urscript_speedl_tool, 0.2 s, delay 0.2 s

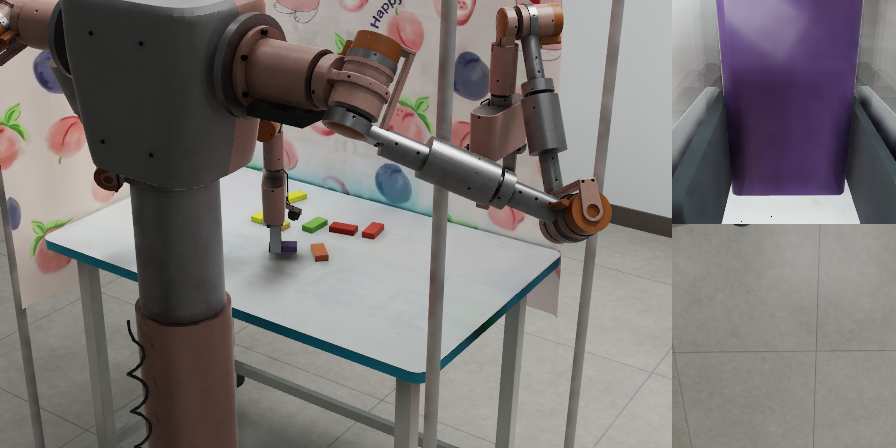R 270 690 1643, 0 100 -1, 58 1 81, 78. L -131 987 2067, 0 100 0, 1 0 -100, 29. Camera 1015, 0 41 91, 100 0 0

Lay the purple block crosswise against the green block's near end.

speedl(in_tool([0.000, 0.000, 0.000, 0.00, 0.00, 0.00]), a=5) # right
rq_move(0) # right
speedl(in_tool([0.032, -0.144, -0.095, -0.02, 0.00, 0.77]), a=5) # left
rq_move(185) # left
